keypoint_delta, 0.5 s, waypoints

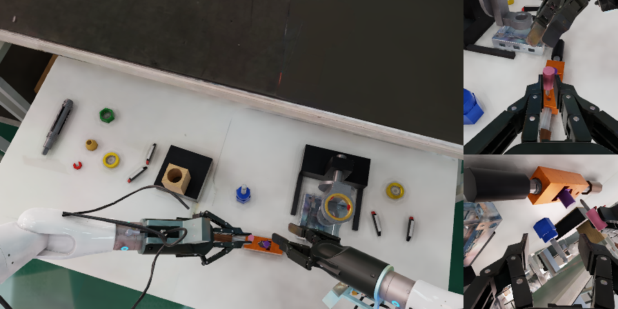R 120 863 130, -70 53 47, -71 -53 -46, 56. L 32 862 117, 91 42 4, 4 1 -100, 13. Camera 931, 0 94 35, 100 0 0

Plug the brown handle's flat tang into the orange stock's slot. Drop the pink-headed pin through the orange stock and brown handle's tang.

R500499501497499497503503501 L499507498500500512501501487
